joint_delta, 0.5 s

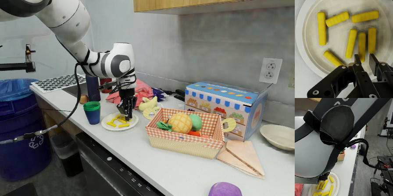R joints 27 37 -5 -97 2 135 94, 624 258 27, 0 0 -100, 96 30 -1, 22. Camera 189 -360 432, 62 68 -38, 73 -68 -3

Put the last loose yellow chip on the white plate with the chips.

R510474488500482473520501
